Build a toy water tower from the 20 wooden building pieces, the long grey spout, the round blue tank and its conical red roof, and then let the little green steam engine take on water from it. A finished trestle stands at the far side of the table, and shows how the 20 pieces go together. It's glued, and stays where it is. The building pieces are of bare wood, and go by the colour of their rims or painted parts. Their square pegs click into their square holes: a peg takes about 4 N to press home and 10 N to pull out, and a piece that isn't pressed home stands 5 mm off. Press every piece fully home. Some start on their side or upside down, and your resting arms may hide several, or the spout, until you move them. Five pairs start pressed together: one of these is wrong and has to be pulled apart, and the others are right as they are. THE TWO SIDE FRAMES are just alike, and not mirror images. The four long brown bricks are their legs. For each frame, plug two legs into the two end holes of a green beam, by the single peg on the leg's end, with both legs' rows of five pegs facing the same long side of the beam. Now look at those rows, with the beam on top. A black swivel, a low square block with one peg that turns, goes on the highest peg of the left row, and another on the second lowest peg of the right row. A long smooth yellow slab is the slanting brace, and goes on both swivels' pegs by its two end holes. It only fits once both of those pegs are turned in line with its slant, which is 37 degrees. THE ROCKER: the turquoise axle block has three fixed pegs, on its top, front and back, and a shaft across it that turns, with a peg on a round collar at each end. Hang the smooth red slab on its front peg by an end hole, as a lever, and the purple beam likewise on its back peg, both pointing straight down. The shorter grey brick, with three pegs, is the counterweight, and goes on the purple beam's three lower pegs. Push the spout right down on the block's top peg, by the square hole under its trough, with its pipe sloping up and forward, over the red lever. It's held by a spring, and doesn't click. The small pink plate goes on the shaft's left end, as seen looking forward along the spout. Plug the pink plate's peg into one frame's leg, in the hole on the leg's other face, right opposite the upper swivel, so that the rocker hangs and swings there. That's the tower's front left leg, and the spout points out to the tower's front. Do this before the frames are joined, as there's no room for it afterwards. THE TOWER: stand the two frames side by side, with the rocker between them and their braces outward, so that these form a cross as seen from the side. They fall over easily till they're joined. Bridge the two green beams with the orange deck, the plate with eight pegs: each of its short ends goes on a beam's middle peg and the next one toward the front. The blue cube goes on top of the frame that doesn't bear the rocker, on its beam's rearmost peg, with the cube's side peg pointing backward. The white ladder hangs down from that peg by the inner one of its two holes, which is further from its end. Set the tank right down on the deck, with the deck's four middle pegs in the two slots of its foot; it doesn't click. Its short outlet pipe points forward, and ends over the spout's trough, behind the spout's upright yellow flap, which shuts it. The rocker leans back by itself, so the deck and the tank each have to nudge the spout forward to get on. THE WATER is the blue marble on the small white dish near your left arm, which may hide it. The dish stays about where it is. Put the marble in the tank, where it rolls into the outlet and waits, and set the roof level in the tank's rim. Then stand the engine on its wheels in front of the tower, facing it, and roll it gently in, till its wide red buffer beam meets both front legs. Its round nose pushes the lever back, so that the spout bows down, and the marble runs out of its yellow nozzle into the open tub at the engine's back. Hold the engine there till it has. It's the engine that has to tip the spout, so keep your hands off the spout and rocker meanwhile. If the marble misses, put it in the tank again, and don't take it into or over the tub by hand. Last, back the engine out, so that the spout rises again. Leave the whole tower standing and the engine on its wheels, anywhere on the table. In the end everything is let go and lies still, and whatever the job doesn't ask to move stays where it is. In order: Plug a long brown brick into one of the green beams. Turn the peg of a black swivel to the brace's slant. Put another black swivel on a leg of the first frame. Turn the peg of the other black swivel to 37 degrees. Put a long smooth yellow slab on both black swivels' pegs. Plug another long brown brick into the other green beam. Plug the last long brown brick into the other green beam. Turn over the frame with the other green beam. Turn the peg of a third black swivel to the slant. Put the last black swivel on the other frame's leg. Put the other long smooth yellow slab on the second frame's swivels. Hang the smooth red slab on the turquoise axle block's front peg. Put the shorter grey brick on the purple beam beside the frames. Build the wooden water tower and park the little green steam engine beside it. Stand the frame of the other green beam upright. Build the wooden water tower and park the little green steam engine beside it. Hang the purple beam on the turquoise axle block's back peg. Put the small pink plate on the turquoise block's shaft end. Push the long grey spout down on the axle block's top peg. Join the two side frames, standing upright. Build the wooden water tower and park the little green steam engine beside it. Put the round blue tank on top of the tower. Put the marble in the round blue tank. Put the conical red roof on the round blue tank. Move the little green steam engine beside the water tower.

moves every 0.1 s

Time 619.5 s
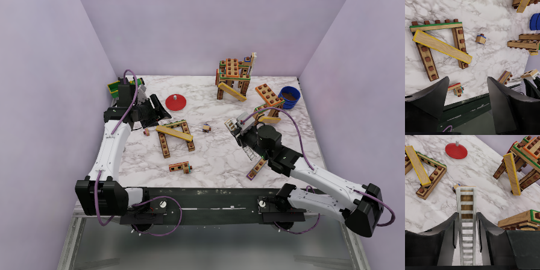C561 R541683360448532579577477560031 L465681371540571559581443514066

R580513471479530491490 L492508500501498504500
R577514480481529492490 L493507500500498503500
R573521499480531492490 L493507500500498502500
R572525514480533493490 L494507500500498502500
R569530526478533495490 L494506500
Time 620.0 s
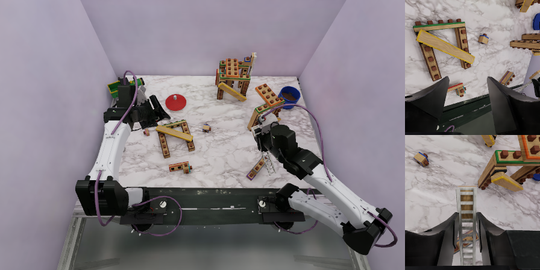C561 R568690358482553583593483531031 L463683371538572558582445514066

R564535529477531497490 L496503501
R561535526478528501490 L498499502
R558531522480526505490 L499498502
R559528516483525508490 L500498501
R561524513486525510490
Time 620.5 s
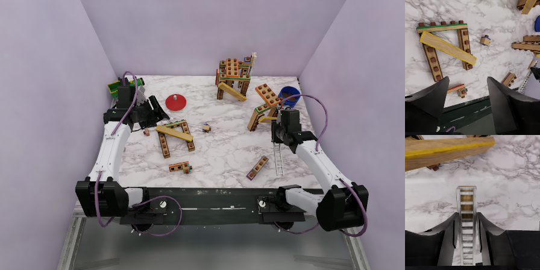C561 R596708367514577562599487494031 L463683371537571559583445514066

R559523509489524510490
R557522507491523510490
R546517507496518508490
R539513510500514506490
R521512508501507504490
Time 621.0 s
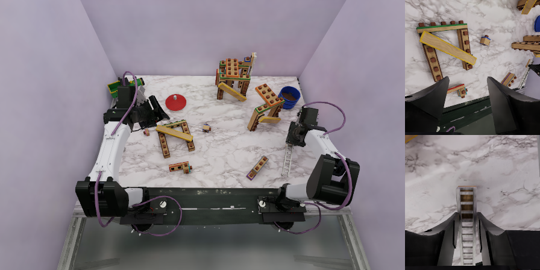C561 R617721366522587545594494466031 L463683371537571559583445514066

R509515505501503502490
R501510504
R499506501
hold
hold
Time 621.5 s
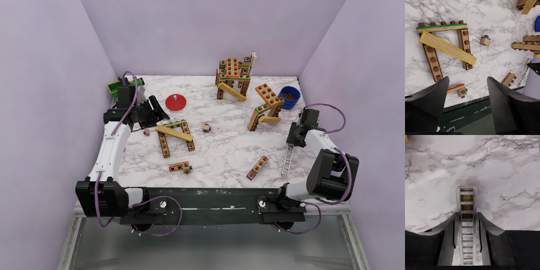C561 R618724367522586545593495464031 L463683371537571559583445514066

hold
hold
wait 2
R499501499499500501536
R500501498499500501536
R500500499499500501534
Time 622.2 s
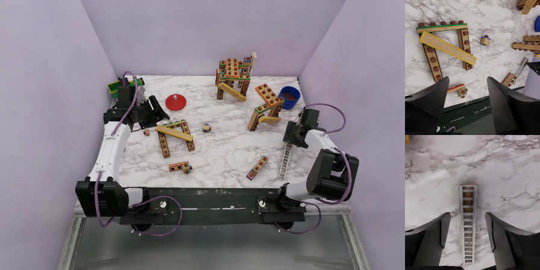C561 R618724368521586546593496464065 L463683371537571559583445514066

hold
hold
hold
hold
hold
hold
